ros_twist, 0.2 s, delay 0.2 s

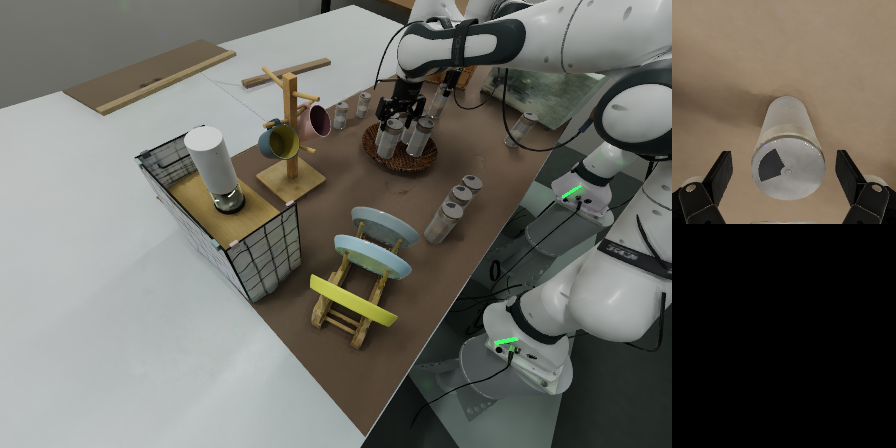R 631 -187 107, -1 0 -100, 49 -87 -1, 87. L 616 204 117, -1 0 -100, -51 -86 1, 86. Camera 298 928 619, 32 -49 -81, -74 -66 11

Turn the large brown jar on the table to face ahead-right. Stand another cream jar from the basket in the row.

right_twist: {linear: {x: 0.001, y: 0.001, z: 0.003}, angular: {x: 0.01, y: 0.01, z: -0.01}}
right_gripper: {position: 0.018}
left_twist: {linear: {x: -0.002, y: -0.001, z: 0.001}, angular: {x: 0.00, y: 0.01, z: 0.00}}
left_gripper: {position: 0.017}
